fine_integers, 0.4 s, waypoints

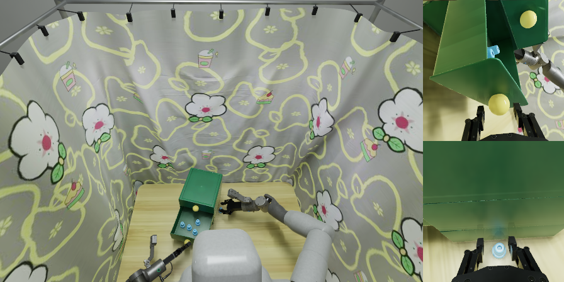R 491 -45 74, 24 80 -55, 96 -28 0, 37. L 272 145 116, 62 -76 -21, -9 -33 94, 45. Camera -81 47 1257, 68 -3 -73, -3 -100 1
49061,-4510,7359,-18833,-14116,-10210,3712,27233,14496,11636,17990,3661,6920,4541

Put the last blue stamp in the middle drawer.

49756,-4312,3850,-18721,-14023,-10311,3758,27248,14485,11627,17984,3668,6918,4640
